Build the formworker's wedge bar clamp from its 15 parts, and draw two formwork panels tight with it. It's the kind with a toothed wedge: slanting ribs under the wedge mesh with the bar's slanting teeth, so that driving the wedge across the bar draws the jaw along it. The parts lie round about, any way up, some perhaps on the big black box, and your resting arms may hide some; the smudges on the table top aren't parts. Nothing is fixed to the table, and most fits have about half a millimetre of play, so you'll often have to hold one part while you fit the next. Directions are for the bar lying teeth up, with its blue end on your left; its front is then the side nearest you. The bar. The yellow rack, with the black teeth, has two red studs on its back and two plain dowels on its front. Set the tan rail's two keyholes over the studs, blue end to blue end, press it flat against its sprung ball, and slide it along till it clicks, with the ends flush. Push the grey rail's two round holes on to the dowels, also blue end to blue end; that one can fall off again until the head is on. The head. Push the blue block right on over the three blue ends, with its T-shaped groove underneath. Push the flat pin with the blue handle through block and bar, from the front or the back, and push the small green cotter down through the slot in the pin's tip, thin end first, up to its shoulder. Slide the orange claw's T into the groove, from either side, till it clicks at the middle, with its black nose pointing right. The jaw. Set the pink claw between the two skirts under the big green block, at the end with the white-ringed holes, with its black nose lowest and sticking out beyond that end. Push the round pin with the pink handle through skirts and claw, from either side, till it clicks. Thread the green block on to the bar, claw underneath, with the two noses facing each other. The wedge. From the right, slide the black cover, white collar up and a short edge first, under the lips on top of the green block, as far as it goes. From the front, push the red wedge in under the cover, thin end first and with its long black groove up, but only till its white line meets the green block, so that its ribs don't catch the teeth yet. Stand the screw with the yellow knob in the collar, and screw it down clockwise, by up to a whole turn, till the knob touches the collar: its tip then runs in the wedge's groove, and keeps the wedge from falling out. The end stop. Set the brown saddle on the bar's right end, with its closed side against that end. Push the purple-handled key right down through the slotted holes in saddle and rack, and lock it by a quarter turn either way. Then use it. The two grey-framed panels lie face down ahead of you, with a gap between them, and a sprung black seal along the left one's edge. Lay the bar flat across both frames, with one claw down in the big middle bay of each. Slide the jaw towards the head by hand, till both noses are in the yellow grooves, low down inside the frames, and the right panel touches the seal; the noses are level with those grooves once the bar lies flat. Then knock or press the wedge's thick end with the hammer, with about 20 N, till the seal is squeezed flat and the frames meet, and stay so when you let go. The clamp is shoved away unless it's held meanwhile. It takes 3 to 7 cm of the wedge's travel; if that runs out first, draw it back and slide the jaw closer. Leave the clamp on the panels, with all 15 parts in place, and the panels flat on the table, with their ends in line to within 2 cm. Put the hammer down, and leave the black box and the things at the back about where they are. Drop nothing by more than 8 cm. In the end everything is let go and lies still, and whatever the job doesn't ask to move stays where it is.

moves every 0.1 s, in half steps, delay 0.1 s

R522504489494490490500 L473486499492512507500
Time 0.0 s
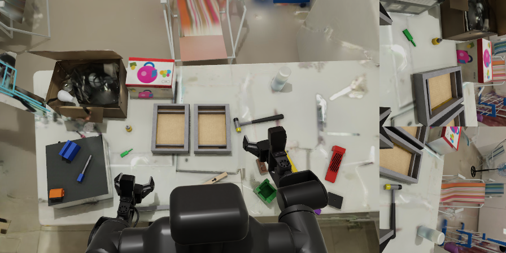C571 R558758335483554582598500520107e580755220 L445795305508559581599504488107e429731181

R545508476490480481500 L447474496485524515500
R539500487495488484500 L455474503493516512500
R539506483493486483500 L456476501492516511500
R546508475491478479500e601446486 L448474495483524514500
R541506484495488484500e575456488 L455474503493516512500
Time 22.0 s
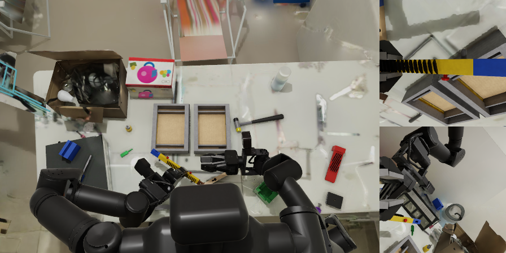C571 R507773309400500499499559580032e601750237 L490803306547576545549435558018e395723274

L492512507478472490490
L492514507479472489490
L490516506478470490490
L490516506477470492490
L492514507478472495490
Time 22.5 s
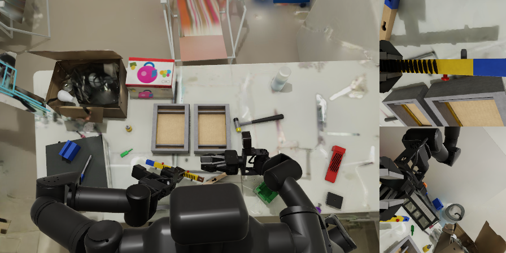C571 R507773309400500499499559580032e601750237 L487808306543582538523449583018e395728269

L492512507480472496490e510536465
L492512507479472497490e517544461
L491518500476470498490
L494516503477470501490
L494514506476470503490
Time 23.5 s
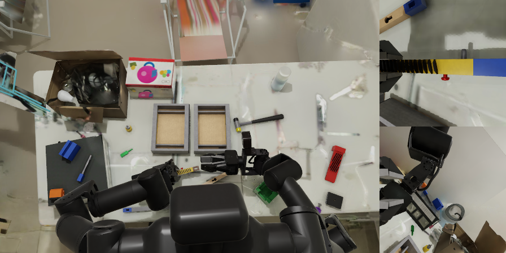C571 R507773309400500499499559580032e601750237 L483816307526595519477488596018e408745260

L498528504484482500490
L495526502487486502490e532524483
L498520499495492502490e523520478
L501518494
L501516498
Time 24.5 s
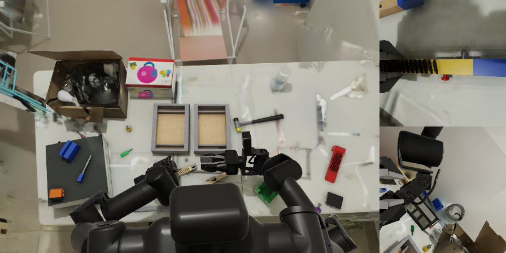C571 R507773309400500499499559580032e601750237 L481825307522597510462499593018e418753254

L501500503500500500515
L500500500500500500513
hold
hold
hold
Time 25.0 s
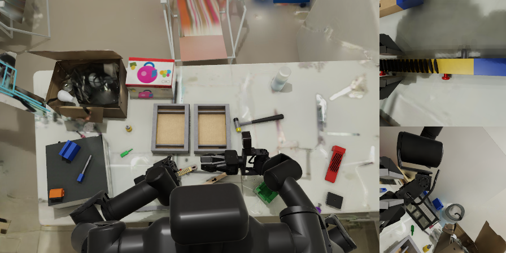C571 R507773309400500499499559580032e601750238 L481825307522597510462499593032e418753254

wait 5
R504512497508494493500 L495470497
R506526494515486485500 L489442496
R505522496515486485500 L488438500
R505526496516486484500 L495466502
R507534492520482479500 L499490502
R507536492523478478500 Le503504490
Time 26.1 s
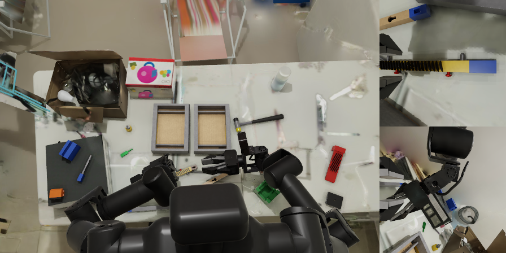C571 R508781307402514488497549587032e603748242 L480816306523597510462499593032e415751256

R507536492523478478500 Le504506489
R508536493521480477500 L500502496
R508536493521480477500
R507534492523478478500
R507534492523478478500
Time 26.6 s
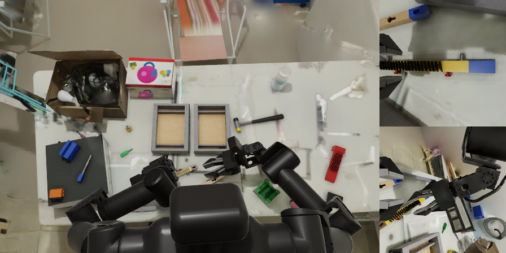C571 R511791304411538476488532594032e606746249 L479816306522597510462499593032e416752255

R507536492521480477500
R507534492521480477500
R505534491523478478500
R507534492523478478500
R506534489521478477500
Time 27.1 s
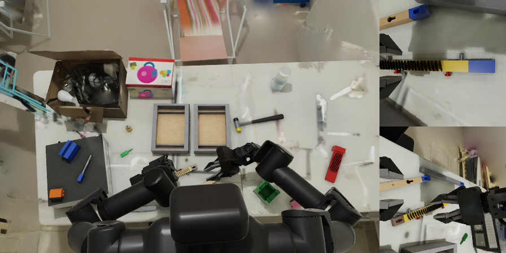C571 R513802302427561471475516596032e607744255 L479816306522597510462499593032e416752255

R507536492521480477500
R503518495513488489500
R502516496510490490500
R504522497515488485500
R501520494514486487500
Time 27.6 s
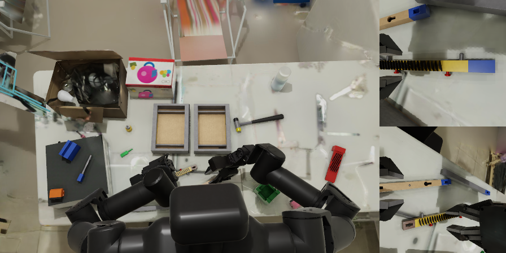C571 R515810300442577472464507593032e607744258 L479816306522597510462499593032e416752255

R497508496507492495500
R498506499505494496500
R500508500508494493500
R498510499508492493500
R496508498506492494500
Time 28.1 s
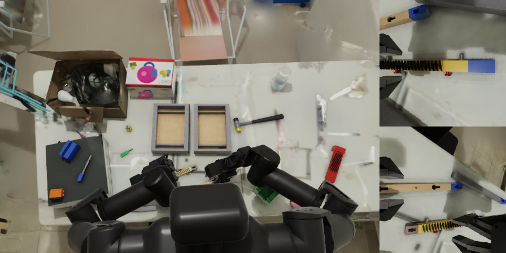C571 R516813299450582474458503591032e607743259 L479816306522597510462499593032e416752255

R498508499506494494500
R498510499508494493500
R498504499505496496500
R496498500
R496498503
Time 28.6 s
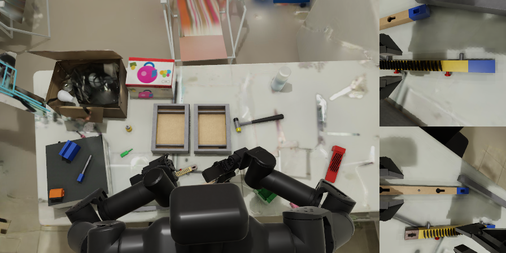C571 R517816298456587476453501588032e606744260 L479816306522597510462499593032e416752255

R496498503
R496496503
R496496503
R496496503
R496498503
R496498503
R496498503
R496498503
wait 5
R491520495
R483540489500502500500
R480542487
R483536486
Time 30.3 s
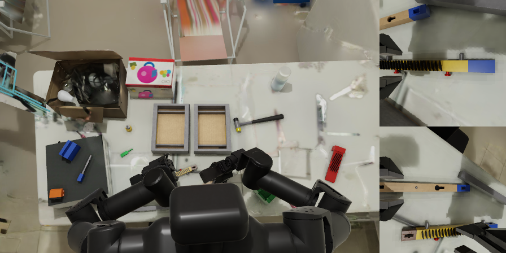C571 R514820298456587477454500589032e603745261 L479816306522597510462499593032e416752255

R490520493500500500468
R498506495500500500468
R501502498500500500480
R501502498500500500485
R501500498500500500485
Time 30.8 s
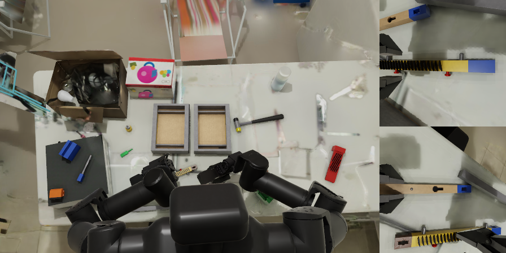C571 R512824297456587476454501589016e601747260 L479816306522597510462499593032e416752255

R501500498500500500485
R501456498
R501410498
R498434504
R498480504
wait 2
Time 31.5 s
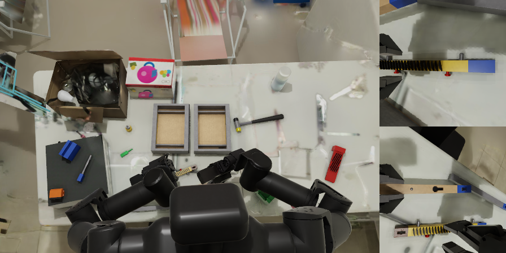C571 R512813297456586476454501589016e604745260 L479816306522597510462499593032e416752255

L503490504506514497500
L505478507512530495500
L502474508515536494500
L504474509516536495500
L502474505515536494500
L503474506515536494500
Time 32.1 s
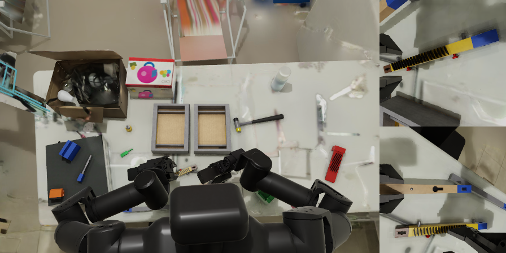C571 R512813297456587476454501589016e604745260 L481810308530594514488489599032e406745255

L500474509515534497500
L502474508516534495500
L504474509518534496500
L501474510518534496500e465458510
L504474509518534496500e466458511
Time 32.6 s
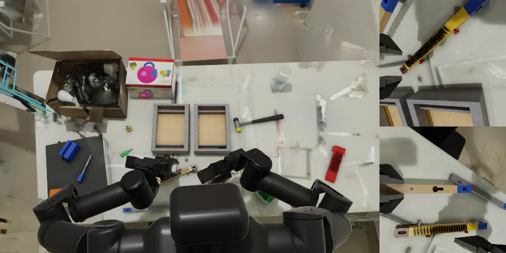C571 R512813297456587476454501589016e604745260 L482803310540590516519474595032e396736255

L499474511518532496500
L501474510520532497500
L499476511522532498500
R493484512511490506490 L501476510520532497500
R488468526519478511490 L500478512522530498500
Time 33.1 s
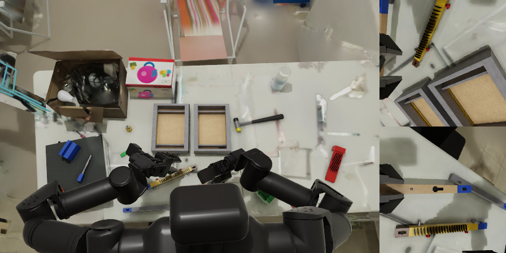C571 R512812297455586477452499588016e604745261 L483796312549585518545457578032e389727257

R489460533524474511490 L500476513523530496500
R490462535524476511490 L500476509522530498500
R489462533522474510490 L500476513523530499500
R490462535523474508490 L503476511524530497500
R490462535525476509490 L500476513524528497500
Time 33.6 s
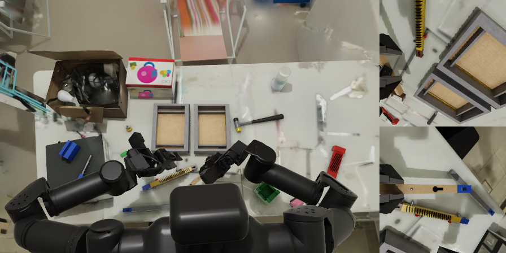C571 R509802304451586483435477572016e606741266 L484790315557580521563442551032e385720257

R490462535525476509490 L500476512524528497500
R490462535525476509490 L500476512526528498500
R489462537525476509490 L500474512526526498500
R490462535524476506490 L501474514526526498500
R490462535527476505490 L501474514528526499500
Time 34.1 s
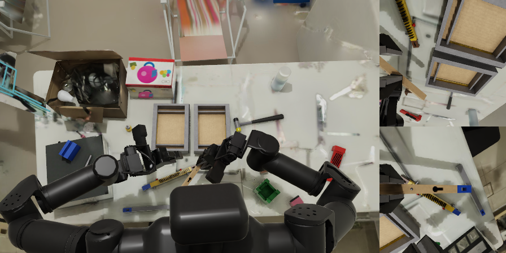C571 R506793312447584490424458549016e607737272 L485783317564573522571432518032e383716258

R485460535527474505490 L501472514528524499500
R486460534526474507490 L502472513528524499500e493478508
R484460537526476507490 L502472513530526500500e495478509
R487462536527478505490 L501474510530526500500
R485458535528476504490 L503474511529524497500
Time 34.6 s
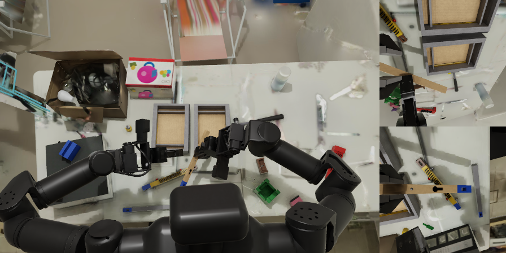C571 R503783320444583497419445519016e606733279 L486776320571566525571431482032e382712259

R485458535528476504490 L504472509529524497500
R483458536527476505490 L504472509530524498500
R485458535528478504490 L504472509530524498500
R488466530521484503490 L511486508519514499500
R491476520512490502490 L516498509509506500500
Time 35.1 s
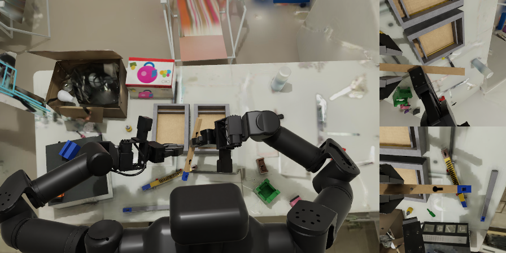C571 R500774328441580504420441488016e604729286 L487770322577559525563439451032e381710260

R495486513509492500490 L517504507504504500500
R494488511508494502490 L512506507503504499500
R494488511506494501490 L513506505503502499500
R495488509506494501490 L513506505504502500500
R494488511506496501490 L514506503
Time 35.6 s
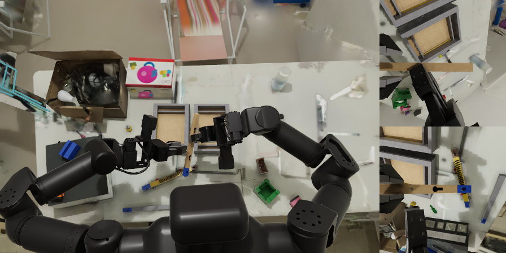C571 R499771330439579506422442478016e603728289 L490771323578558525561442446032e383712262

R495490509506496501490 L510504503501502498500
R494492506 L506502501
R496496503
hold
hold
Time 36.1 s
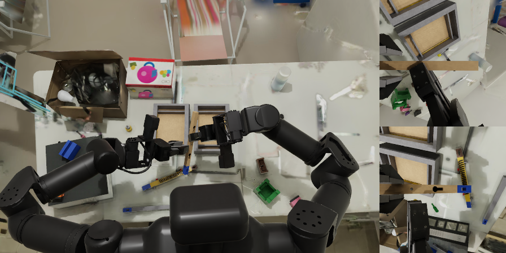C571 R498769331439579507422442474016e602727290 L492772324578557525560442445032e384713263

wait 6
L507506504
L513512505
L516512504
L512510502
L510508503
L510510503
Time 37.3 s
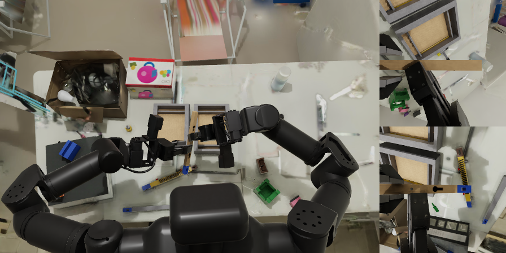C571 R498769331439579507423442474016e602727290 L495774325578557525560442445032e386716265

L510510503
L508508502
L504506500500498500468
L503502499500498500468
L501502498499500502480
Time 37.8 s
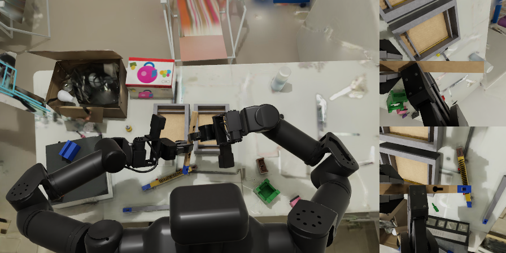C571 R498769332439579507422442474016e602727290 L497775326578557526560442445018e387718266

L499502497499502502485
L499500497498502499485
L500500496498500499485
hold
hold
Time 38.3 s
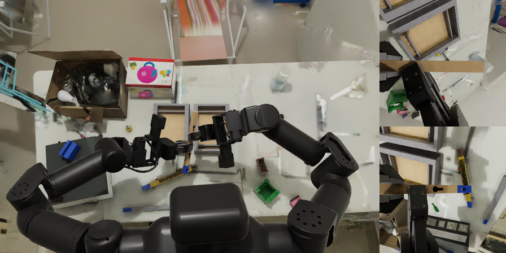C571 R498769332439579508422442474016e602727290 L497775326578557526560442445016e387718266

hold
hold
R500500500500500500515
R500500500500500500515
R500500500500500500513
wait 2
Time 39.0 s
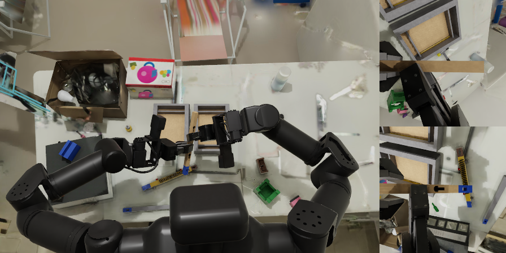C571 R498769332439579507423442474030e602727290 L497776325578557525560442445016e387718266

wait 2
R526470498
R551438494
R539456503
R514488503
R503502499
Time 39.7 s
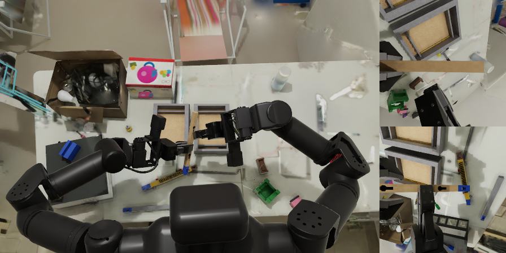C571 R504761331438578507423442474030e607723289 L497776325578557525560442445016e387718266

hold
R503502499
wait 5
L487520495500508512490
L473538487502518526490
L468544487503520529490
L469542490503518529490
L470544488501518528490
